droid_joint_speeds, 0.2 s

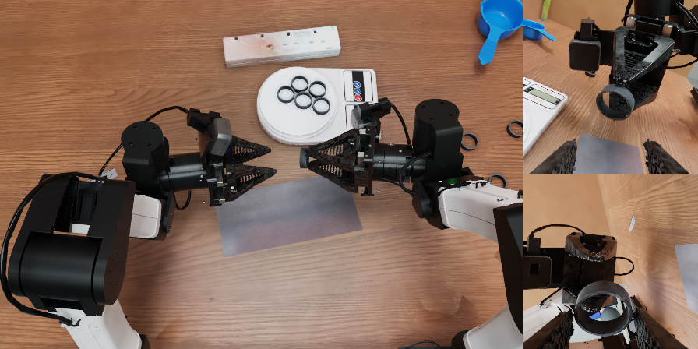R joints 11 99 35 38 -69 75, 314 -26 138, 15 97 -19, -21 -15 -96, 31. L joints -7 110 32 65 76 -7, 310 48 137, 12 -99 -6, -93 -13 35, 38. Camera 21 46 901, 33 1 -94, -2 -100 -1

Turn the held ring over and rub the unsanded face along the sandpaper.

[0.19, -0.49, 0.17, -1.54, 0.85, -0.91, 1.00, 0.03, -0.37, -0.43, -0.57, -0.37, -0.39, 0.68]
